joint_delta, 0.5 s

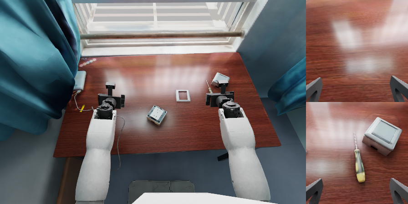R joints 6 -8 0 97 -1 -40 -1, 596 -288 106, 79 -8 -61, -1 -99 13, 89. L joints -6 8 0 -96 1 39 0, 592 284 94, 78 6 -62, -1 -99 -12, 89. Torso joints -201. Base. Head 0 61. Camera 158 61 824, 48 0 -88, 0 -100 0

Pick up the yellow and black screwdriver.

R465473504460483440560462 B500500500 E500501
